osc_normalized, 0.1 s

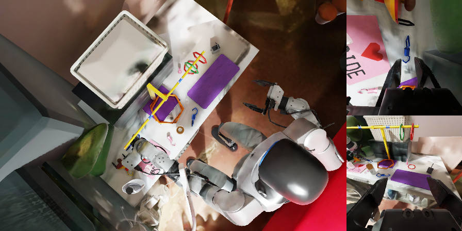R 164 -210 156, 93 26 -28, 26 -96 -3, 82. L 383 198 52, 40 10 -91, 92 -1 40, 24. Camera 246 141 1170, 8 -11 -99, -78 -63 0

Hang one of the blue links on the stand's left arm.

[0.000, 0.000, 0.000, 0.000, 0.000, 0.000, -1.00, 0.018, 0.006, -0.043, -0.002, -0.002, -0.047, 0.44]
